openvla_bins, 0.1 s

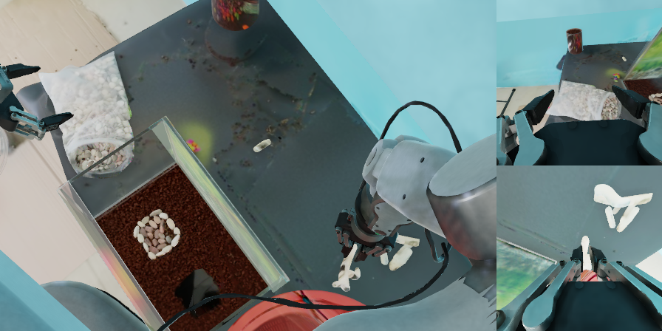R 170 150 1041, -8 50 86, 93 35 -12, 16. L -319 -123 1055, 65 -27 71, 60 76 -26, 100. Camera 1096, 0 -32 -95

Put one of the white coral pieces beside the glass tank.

125 120 131 128 134 140 0 128 128 128 128 128 128 255
